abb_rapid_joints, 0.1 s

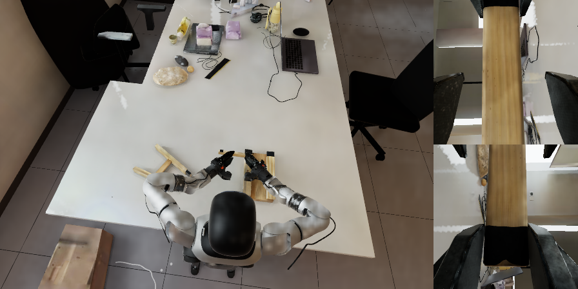R joints -43 -65 73 -13 -19 6 -24, 351 -64 158, 75 67 -2, 2 1 100, 26. L joints -64 54 -97 -19 8 26 32, 347 -2 157, 72 -70 -2, -2 2 -100, 51. Camera -146 40 1057, 52 3 -86, 9 -100 3
T_ROB_R: MoveAbsJ [-42.7,-65.0,72.9,-12.6,-18.7,6.3,-24.4], vmax, fine, tool0;
T_ROB_R: g_MoveTo 25.6;
T_ROB_L: MoveAbsJ [-63.9,53.6,-97.0,-18.5,7.8,25.9,31.7], vmax, fine, tool0;
T_ROB_L: g_MoveTo 50.8;

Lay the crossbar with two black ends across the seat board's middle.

T_ROB_R: MoveAbsJ [-42.2,-65.6,72.6,-13.9,-17.1,6.9,-24.0], vmax, fine, tool0;
T_ROB_R: g_MoveTo 0.0;
T_ROB_L: MoveAbsJ [-61.8,62.2,-98.0,-25.4,7.2,23.0,32.9], vmax, fine, tool0;
T_ROB_L: g_MoveTo 52.1;
